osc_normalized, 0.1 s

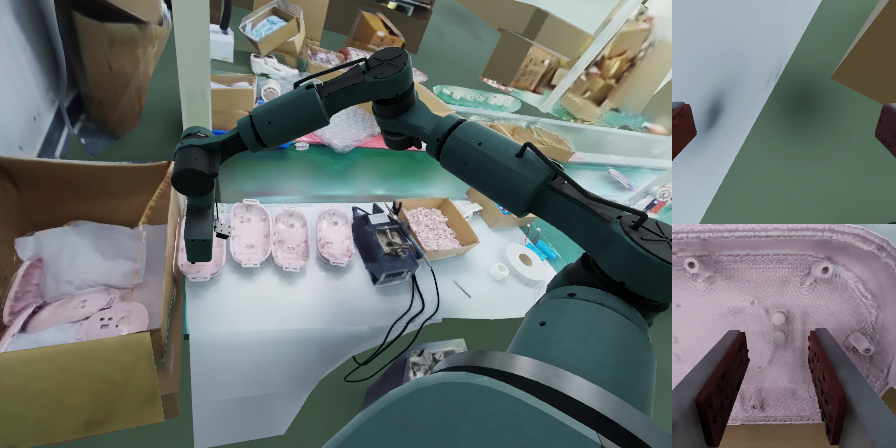R 666 -244 38, 0 0 -100, -84 54 0, 27. L 511 397 -187, 55 -1 -84, -1 -100 0, 86. Base. Head -47 55. Camera 290 -38 641, 32 -62 -71, -68 -68 28

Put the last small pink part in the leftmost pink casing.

[-0.001, 0.000, 0.037, 0.000, 0.000, 0.000, 0.40, 0.000, 0.000, 0.000, 0.000, 0.000, 0.000, -1.00, 0.000, 0.000, 0.000, 0.000, 0.000]
